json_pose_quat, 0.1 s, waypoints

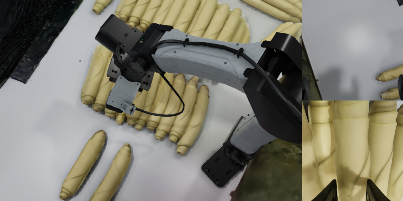R 319 -128 62, 27 18 -95, 79 52 33, 34. L 276 277 296, 45 0 -89, 3 -100 2, 98. Camera 61 9 796, 22 -20 -95, -66 -75 0
{"right": {"position": [0.319, -0.128, 0.062], "rotation": [0.079, 0.467, 0.869, 0.145], "gripper": 0.034}, "left": {"position": [0.276, 0.277, 0.296], "rotation": [0.006, 0.973, 0.016, 0.230], "gripper": 0.098}}

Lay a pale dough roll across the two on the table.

{"right": {"position": [0.322, -0.126, 0.056], "rotation": [0.078, 0.468, 0.868, 0.148]}}
